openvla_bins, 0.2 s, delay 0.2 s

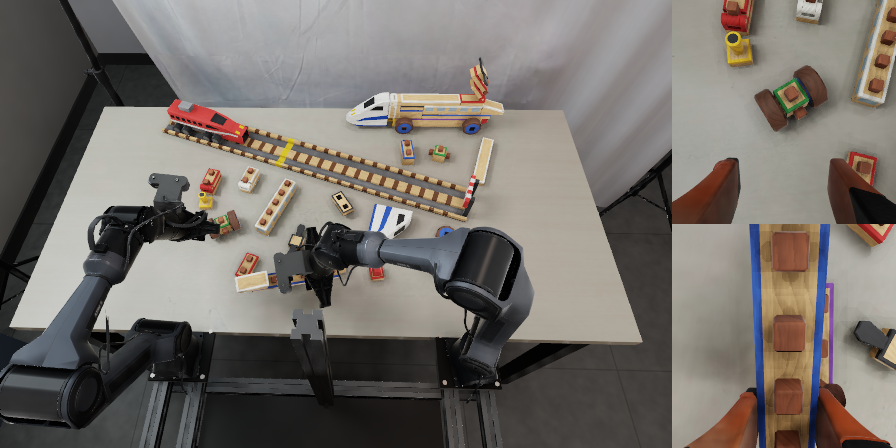R -56 109 892, -25 32 91, -20 -94 28, 31. L -300 -1 858, 8 0 100, 99 11 -8, 50. Camera 903, -2 -50 -86

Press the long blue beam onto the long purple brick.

126 123 131 129 127 128 45 128 128 128 128 128 128 131
